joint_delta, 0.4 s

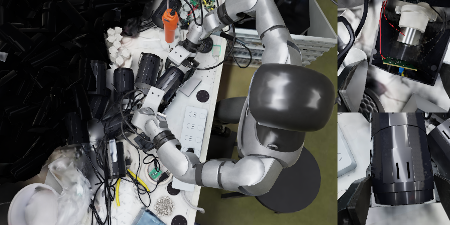R joints -56 -69 91 12 62 -12 31, 267 -141 84, 24 69 -69, 92 -39 -7, 69. L joints -65 18 -66 42 -2 24 -53, 313 -9 28, 1 -37 -93, -99 12 -5, 79. Camera 190 208 1061, 6 -22 -97, -96 -27 0

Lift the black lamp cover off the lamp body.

R514424505469497470537489 L493527504436497542485501
